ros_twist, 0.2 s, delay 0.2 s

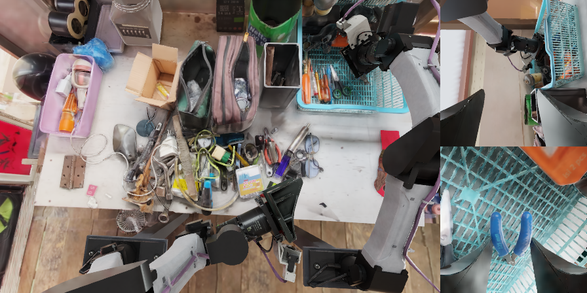R 603 -379 46, 49 -8 -87, 53 -76 37, 43. L 205 -113 215, 46 -89 2, 1 -2 -100, 60. Camera 197 41 706, 18 2 -98, 5 -100 -2

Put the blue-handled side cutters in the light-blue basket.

right_twist: {linear: {x: -0.001, y: -0.004, z: 0.000}, angular: {x: 0.00, y: 0.00, z: 0.00}}
right_gripper: {position: 0.000}
left_twist: {linear: {x: 0.000, y: 0.000, z: 0.000}, angular: {x: 0.00, y: 0.00, z: 0.00}}
left_gripper: {position: 0.060}
